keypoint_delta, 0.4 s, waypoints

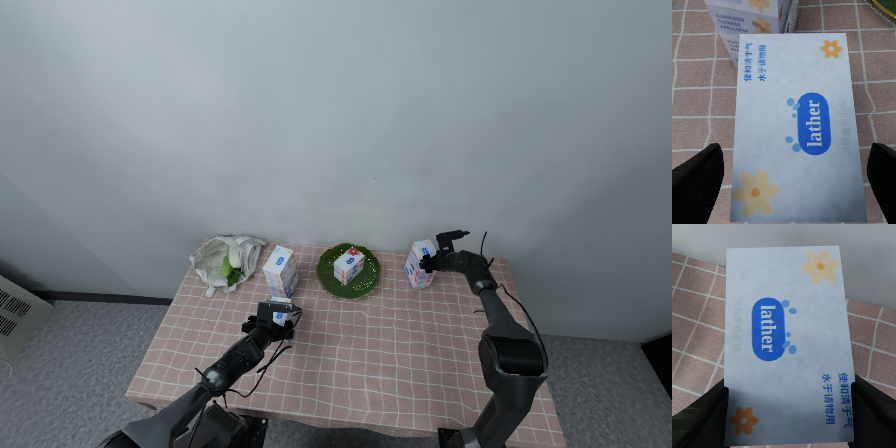R 328 801 518, -13 83 55, 98 0 22, 55. L -177 833 320, 9 78 62, 99 0 -14, 78. Camera 962, 0 76 65, 100 -1 0

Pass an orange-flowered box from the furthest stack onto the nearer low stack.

R490475491527499503445498494 L504469491528501489487499509
